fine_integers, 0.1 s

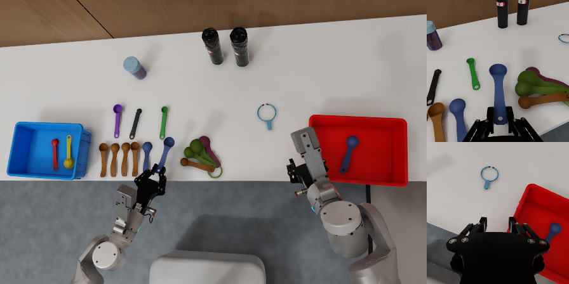R 532 -310 118, 55 15 -82, 35 -93 7, 36. L 516 79 62, 87 -30 -40, -34 -94 -3, 18. Camera 447 -216 861, 18 17 -97, 1 -99 -17
53246,-30991,11817,-29012,-5595,-9296,3604,51603,7891,6185,24612,-4578,16204,1751

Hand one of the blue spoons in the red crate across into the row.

53409,-36520,10121,-30143,-1265,-9186,3590,51159,9231,4935,26066,-1537,16331,0
